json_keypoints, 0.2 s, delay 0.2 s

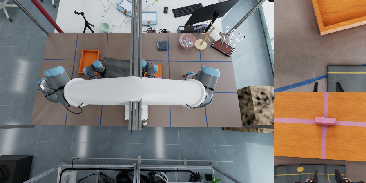R 376 -69 98, 1 -4 -100, -100 -3 -1, 39. L 390 388 35, 0 0 -100, 96 -29 0, 40. Camera -175 -30 1576, 23 1 -97, 1 -100 -1
{"right": {"points": [375.1, -64.4, 217.5, 405.7, -68.3, 97.8, 346.5, -69.9, 97.4]}, "left": {"points": [389.8, 387.1, 155.3, 418.7, 379.0, 35.3, 361.5, 396.2, 35.2]}}

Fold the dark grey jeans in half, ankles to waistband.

{"right": {"points": [310.5, -26.1, 153.0, 340.3, -27.5, 33.0, 280.7, -25.0, 33.0]}, "left": {"points": [389.7, 387.0, 155.1, 418.3, 379.1, 35.1, 361.6, 396.1, 35.1]}}
